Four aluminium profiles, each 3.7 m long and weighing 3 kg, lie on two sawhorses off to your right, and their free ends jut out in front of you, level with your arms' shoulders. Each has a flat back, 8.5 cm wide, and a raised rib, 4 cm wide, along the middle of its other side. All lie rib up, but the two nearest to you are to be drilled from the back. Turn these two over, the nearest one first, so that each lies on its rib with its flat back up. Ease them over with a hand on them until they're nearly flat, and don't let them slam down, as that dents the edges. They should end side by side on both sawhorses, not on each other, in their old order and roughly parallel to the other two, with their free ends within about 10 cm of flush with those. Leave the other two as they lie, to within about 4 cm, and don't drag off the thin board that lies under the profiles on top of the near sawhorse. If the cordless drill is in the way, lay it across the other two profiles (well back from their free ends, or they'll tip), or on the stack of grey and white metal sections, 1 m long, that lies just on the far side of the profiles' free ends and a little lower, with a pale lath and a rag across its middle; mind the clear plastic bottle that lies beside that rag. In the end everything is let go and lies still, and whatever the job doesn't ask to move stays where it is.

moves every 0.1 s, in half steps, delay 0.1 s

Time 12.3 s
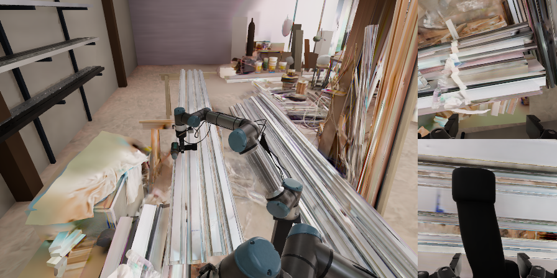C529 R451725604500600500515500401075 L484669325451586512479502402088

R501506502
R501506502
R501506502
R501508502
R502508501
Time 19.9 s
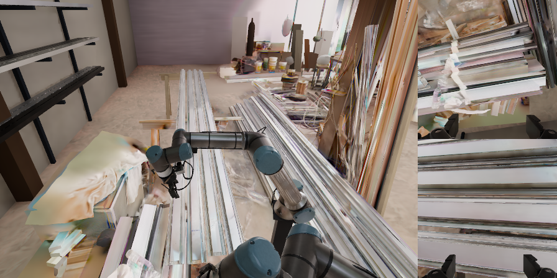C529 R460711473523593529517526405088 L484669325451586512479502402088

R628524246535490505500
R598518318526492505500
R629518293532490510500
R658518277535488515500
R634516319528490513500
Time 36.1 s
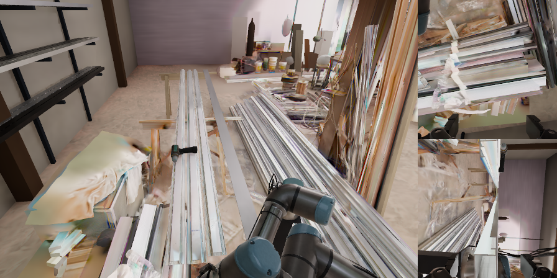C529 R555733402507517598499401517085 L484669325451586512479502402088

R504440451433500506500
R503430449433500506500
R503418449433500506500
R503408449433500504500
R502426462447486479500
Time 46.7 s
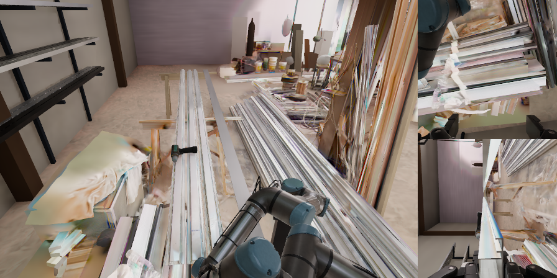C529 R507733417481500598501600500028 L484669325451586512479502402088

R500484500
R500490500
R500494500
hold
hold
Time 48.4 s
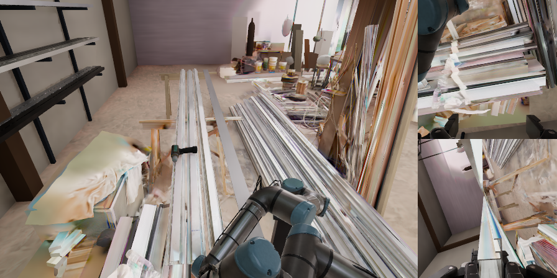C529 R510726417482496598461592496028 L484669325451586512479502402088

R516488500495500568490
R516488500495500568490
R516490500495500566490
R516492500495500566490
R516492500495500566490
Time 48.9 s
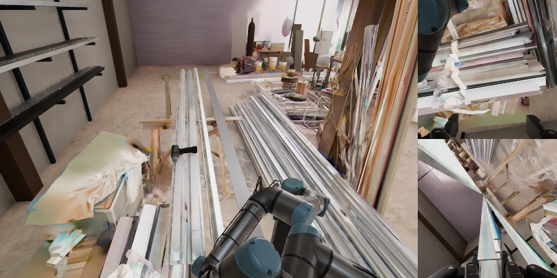C529 R512724417484493599431572494028 L484669325451586512479502402088

R516494500495500568490
R516494500495500568490
R518496499495500568490
R518498499495500568490
R518500499497500567490
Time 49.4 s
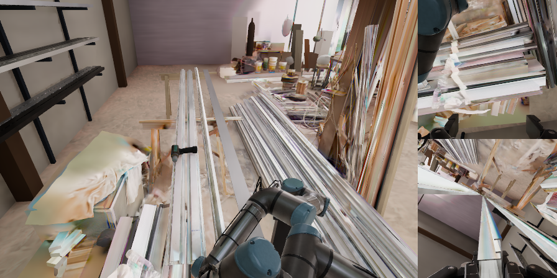C529 R514722417487491599412547492028 L484669325451586512479502402088

R516500500497500565490
R516502500497500565490
R516504500495500566490
R517506502495500568490
R517506502495500568490
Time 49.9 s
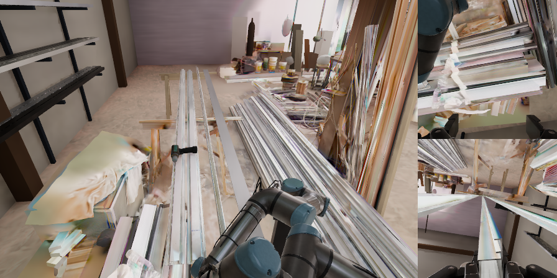C529 R517722418491490599401510492028 L484669325451586512479502402088

R517508502495500568490
R517510502495500568490
R517512502495500566490
R517512502495500566490
R517514502495500566490
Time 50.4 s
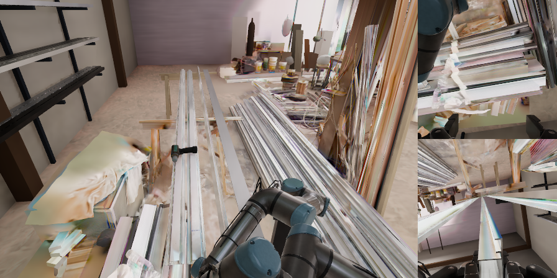C529 R519723418494490599404474492028 L484669325451586512479502402088

R517514502495502568490
R517514502495502568490
R517514502495502568490
R517516502495500568490
R517516502495500568490
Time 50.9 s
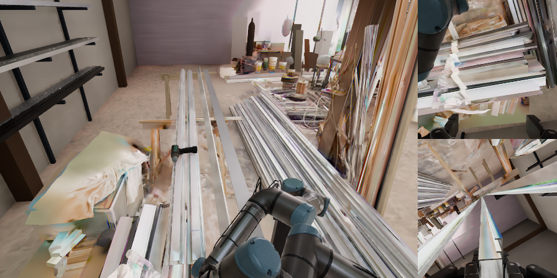C529 R521725418498492600419442493028 L484669325451586512479502402088

R517518502495500568490
R517518502495500568490
R517520502495500566490
R517520502494500564490
R513516501495500551490
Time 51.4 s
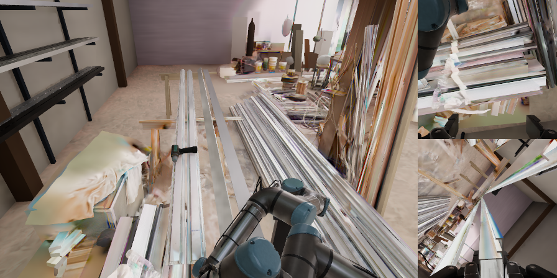C529 R524727418500494600444417495028 L484669325451586512479502402088

R513514501496500547490
R513514501497500544490
R513514501497500542490
R510512499498500532490
R508510500498500530490
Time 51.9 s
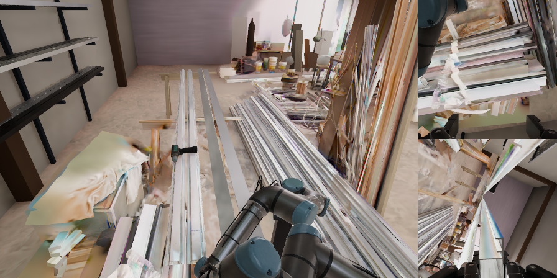C529 R525729418502497600465406497028 L484669325451586512479502402088

R508510500497500528490
R508510500498500530490
R508510500499500527490
R508510500499500525490
R508508500500500523490
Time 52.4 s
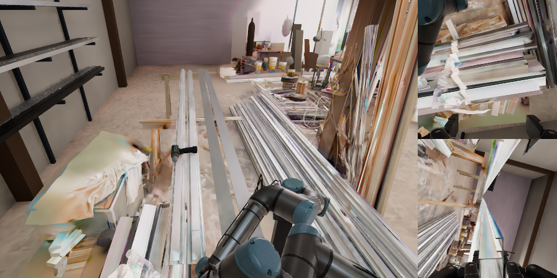C529 R526731418502498600478402498028 L484669325451586512479502402088

R508508500499500521490
R508508500499500521490
R506508500499500519490
R506508500499500519490
R506508500499500519490
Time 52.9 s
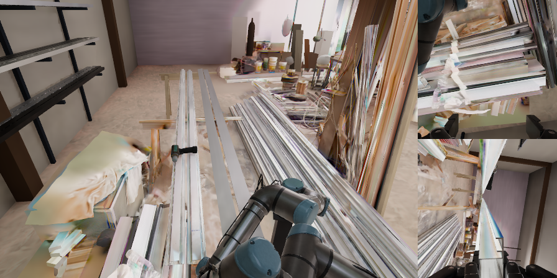C529 R527732418502499600490400499028 L484669325451586512479502402088

R506508500499500519490
R506508500499500513490
R504508501500500508490
R504508501
R502508501
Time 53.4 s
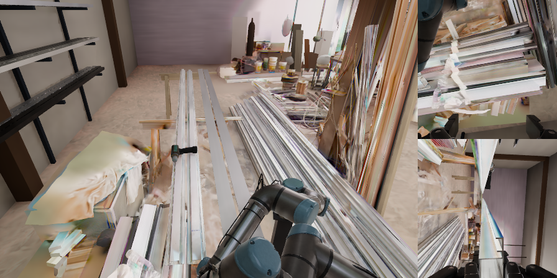C529 R527733418502500600498400500028 L484669325451586512479502402088

R502506501
R502506499
R502504499
R502504499
R502504499
R502504499
R502504499
R502504499
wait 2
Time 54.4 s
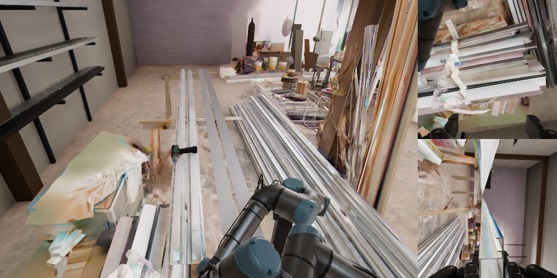C529 R528734418502500600498400500028 L484669325451586512479502402087

hold
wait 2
R500500500500500500516
R500500500500500500516
R500500500498500501540
R499500498498500501540
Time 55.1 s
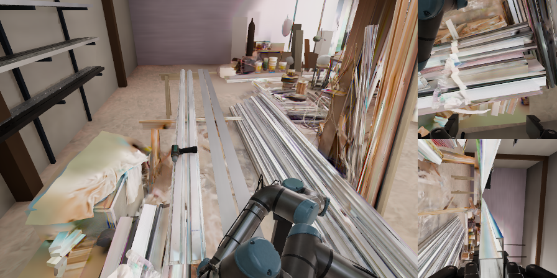C529 R528734418502499600498400499030 L484669325451586512479502402087

R501498487484500500540
R500494477468500503540
R501484467453500502530
R504476460443500503520
R503464456436500503517
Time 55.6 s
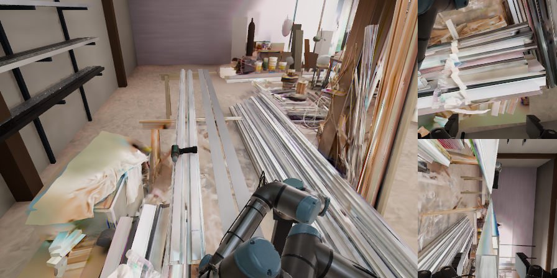C529 R528733415503513599499401513082 L484669325451586512479502402087

R504454451434500501506
R503440449432500502500
R503430449432500502500
R502418448432500502500
R501408450432500502500
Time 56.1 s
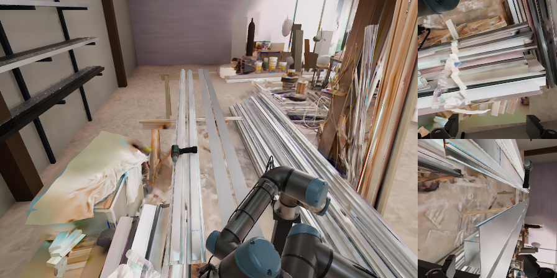C529 R529726408503546589499411546088 L484669325451586512479502402087

R500426463449500501500
R499446473465500501500
R498468486480500501500
R498484492490500503500
R497490497
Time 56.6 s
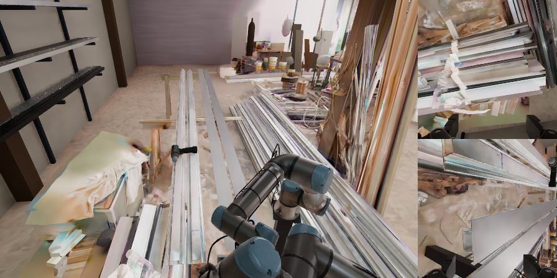C529 R529717404503563577500423563088 L484669325451586512479502402087

R498494501
R498496501
hold
hold
hold
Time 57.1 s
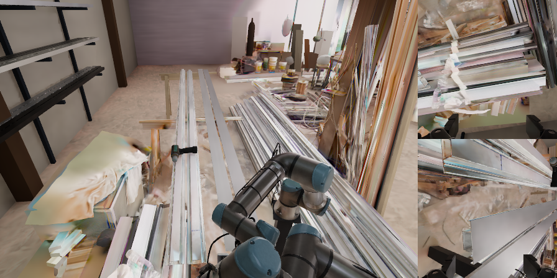C529 R529716403502565576500424565088 L484669325451586512479502402087

hold
hold
hold
hold
hold
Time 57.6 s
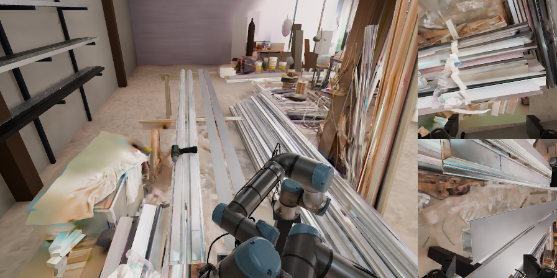C529 R529716403502565576501424565088 L484669325451586512479502402087

hold
hold
hold
hold
hold
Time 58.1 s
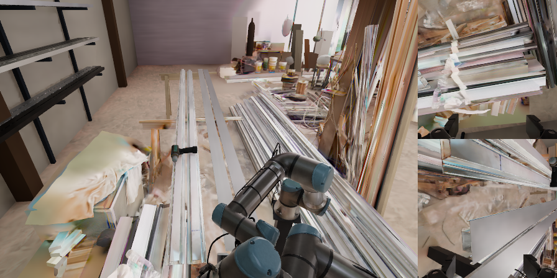C529 R529716403502564576500423564088 L484669325451586512479502402087

done
